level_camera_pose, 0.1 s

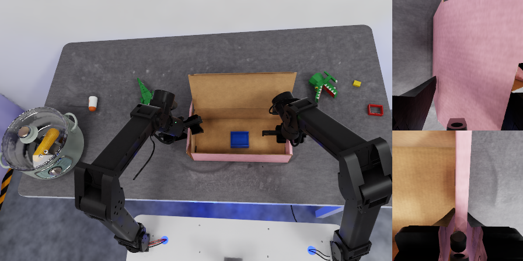R 195 919 350, 4 100 6, 100 -4 -7, 8. L -120 853 364, 49 86 11, 86 -50 5, 61. Camera 944, -12 91 40, 99 13 0
R549730338504600506600496493008 L470713341549586511586450505061

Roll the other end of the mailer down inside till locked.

R546730337502600506600499495000 L469716341533594507594467504060
